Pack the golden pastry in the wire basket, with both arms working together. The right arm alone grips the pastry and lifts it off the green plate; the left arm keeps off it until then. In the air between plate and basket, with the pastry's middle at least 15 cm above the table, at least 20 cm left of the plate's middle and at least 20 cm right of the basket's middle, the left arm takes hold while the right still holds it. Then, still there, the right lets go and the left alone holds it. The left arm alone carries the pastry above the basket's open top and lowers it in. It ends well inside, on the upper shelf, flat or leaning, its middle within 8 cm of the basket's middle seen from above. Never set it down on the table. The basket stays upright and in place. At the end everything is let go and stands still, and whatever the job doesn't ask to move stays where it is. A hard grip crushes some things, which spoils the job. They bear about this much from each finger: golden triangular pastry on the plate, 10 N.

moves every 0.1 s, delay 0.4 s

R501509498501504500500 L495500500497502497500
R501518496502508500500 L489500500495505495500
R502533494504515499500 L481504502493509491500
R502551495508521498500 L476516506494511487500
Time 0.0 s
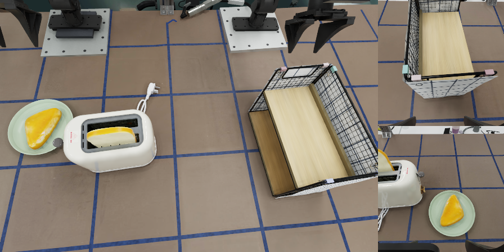C565 R400614353506566425400500492074 L588619365505569428400499492074

R499548499510518499500 L484523508500508489500
R498551499511520499500 L487525508500507487500
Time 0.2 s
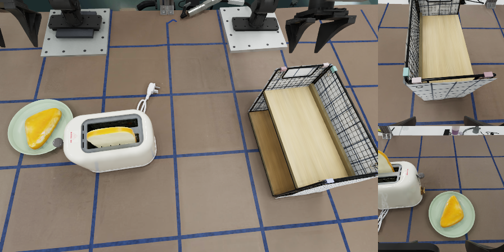C565 R401613351504563422400500495074 L586614363504562421400500495074

R498551497509522499500 L485521505496508486500
R499544499507518499500 L487521507499507488500
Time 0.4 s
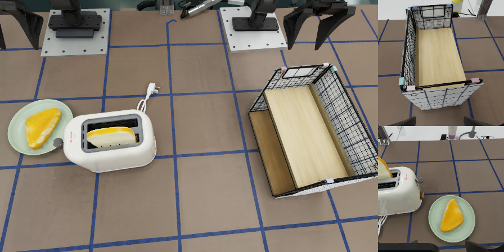C565 R402618350499564423400500502074 L581614363502556417400505501074

R497550501509520499500 L487521508499508487500
R498550498508522499500 L485521506496509485500
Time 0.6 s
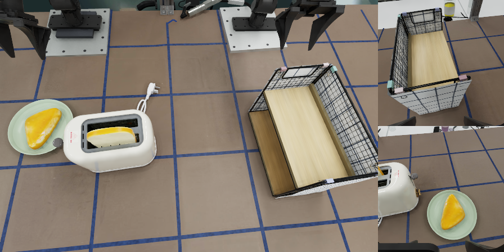C565 R402623349493566425401501510074 L578614363501552415401510505074

R499543499507518499500 L488522507499507487500
R499549502508519500500 L488523507499507485500
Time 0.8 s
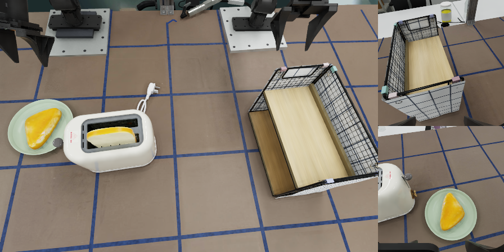C565 R403628348487568428402501518074 L575614363499548412401515509074

R498550500507522500500 L485522505496508484500
R499543501506518500500 L488523506498507486500
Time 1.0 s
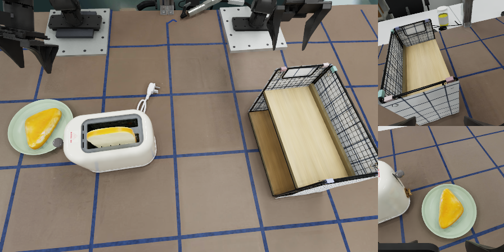C565 R403633346481570431404501527074 L571614363497543410403520513074

R497543501506517500500 L491524507499506486500
R496537498504516500500 L493522505499505487500
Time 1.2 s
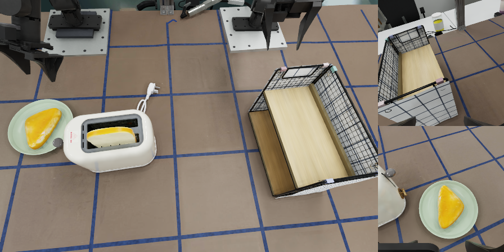C565 R403638345476571434406501535074 L569614363496539408405526515074

R496539498505515500500 L491522506499506487500
R497536498505513500500 L493522506500505488500
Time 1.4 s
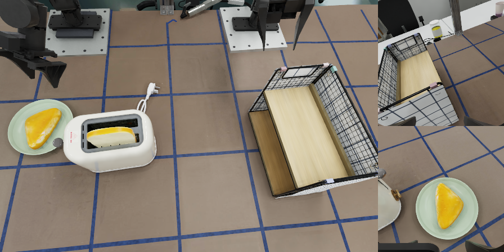C565 R403643344472573438409499541074 L566615363493536407406530519074

R499522498502509500500 L497522506502503490500
R498516496500507500500 L498522505503502491500
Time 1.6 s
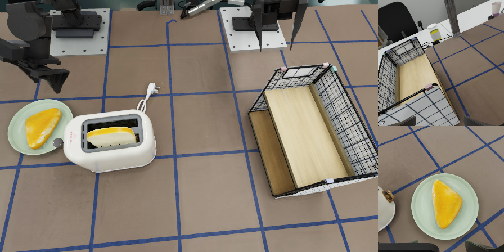C565 R403647343468574441412500547074 L564614363492533406408535520074

R497513493500505500500 L498521505502502492500
R496515494501504500500 L497521505502503492500
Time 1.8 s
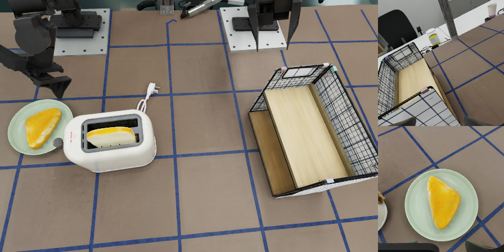C565 R402654343464576446415497553074 L562615363490530405411540522074

R496517496502504500500 L497523505503502493500
R496515496502504500500 L497522505503502493500
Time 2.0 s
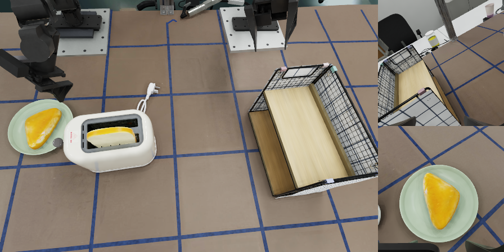C565 R402655342463575446417498555074 L561615363490529405412542522074

R495515496502504500500 L497522505503502493500
R493515495502504500500 L498523505503502493500
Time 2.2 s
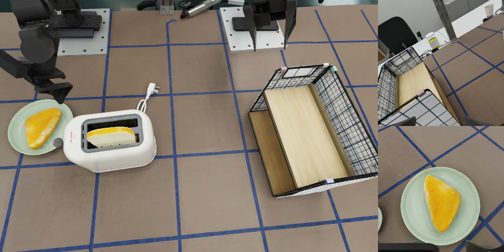C565 R402656341463575446417498555074 L561615363490528405413543522074

R494513497502504500500 L499522505503502493500
R495511499502503500500 L500522505504501494500
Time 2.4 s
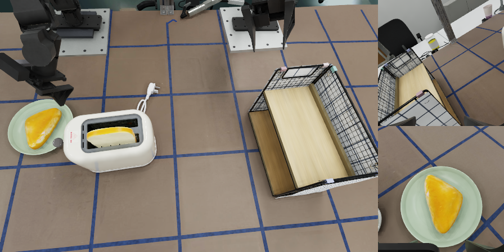C565 R402657341462576447417498556074 L560615363489527404413544522074

R496509499501503500500 L500522505505501495500
R497509500501503500500 L501521505505501495500
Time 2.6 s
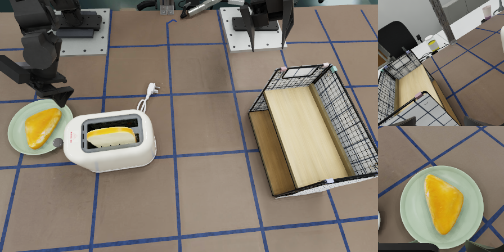C565 R402658340462576447417498556074 L559615363488526404414546523074

R497509500502503500500 L501521505504501495500
R496509501502503500500 L501518504504501496500
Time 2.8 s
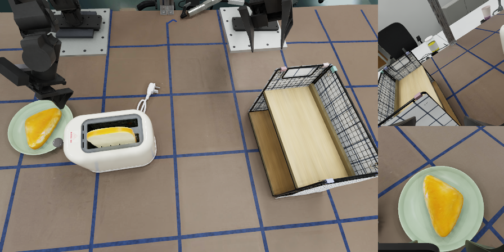C565 R402658340462576447418498557074 L559615363488526404415547523074

R496508501 L500511502502500498500
R497505501 L500504501
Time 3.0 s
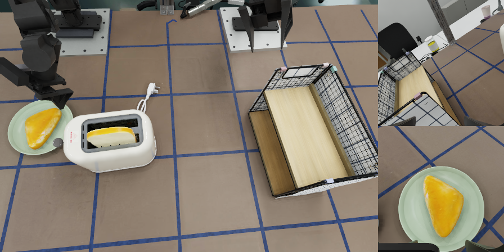C565 R402659339462576447418498557074 L559617363488527404415548524074

R499503501 L500503500
R500502501
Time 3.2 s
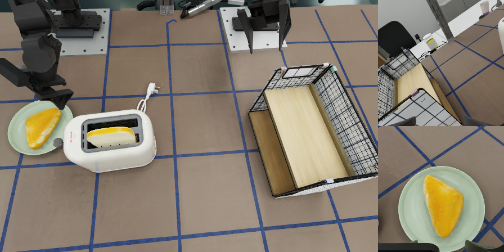C565 R401660339461576448418498558074 L559619364488529405417549525074

hold
hold
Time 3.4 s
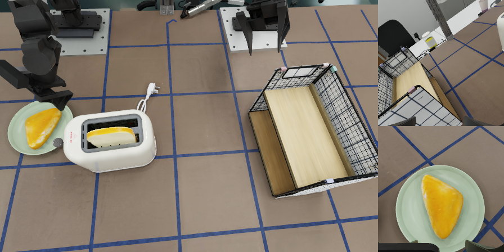C565 R401660339461576449419498558074 L559620364488529405417549525074

hold
hold
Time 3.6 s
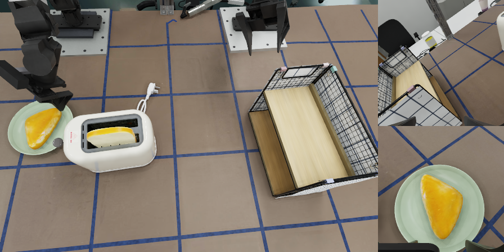C565 R401661339460576449419498559074 L559620364488529405417549525074

R494508494
R488515487
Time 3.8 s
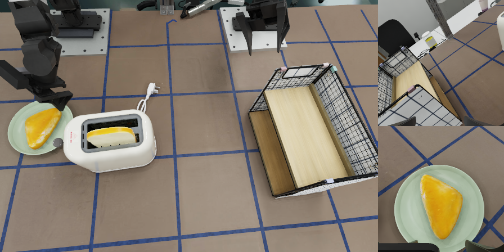C565 R401661339460576449419498559074 L559620364488529405417549525074

R484520484500500500500
R486519486
R491514488501498499500
R495511490501497498500
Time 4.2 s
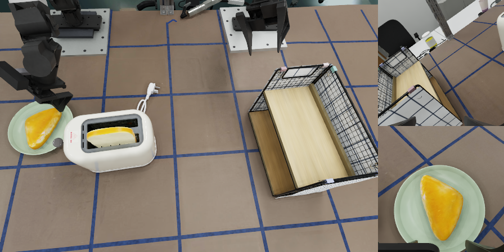C565 R399663337460576449420498560074 L559620364488529405417549525074

R497507490500497498500
R499506491500497498500
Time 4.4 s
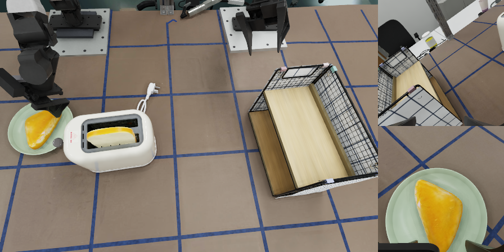C565 R395667334458576450422498562074 L559620364488529405417549525074

R500506493500496499500
R501506494500496499500
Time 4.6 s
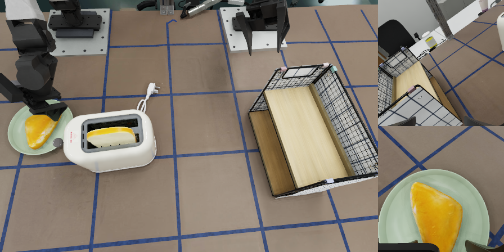C565 R394669334458576450422498563074 L559620364488529405417549525074

R500506495501496499500
R500507496501497499500
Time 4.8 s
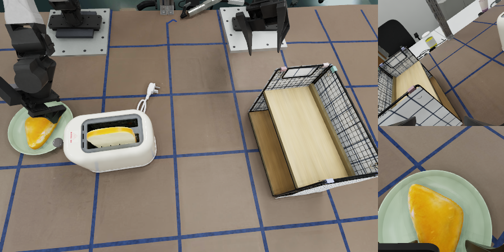C565 R393670332458576450422498563074 L559620364488529405417549525074

R499508496501497499500
R500505497
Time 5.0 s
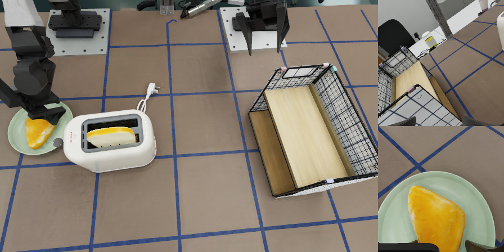C565 R393671331458576449422499562074 L559620364488529405417549525074

R500503498
R501501498
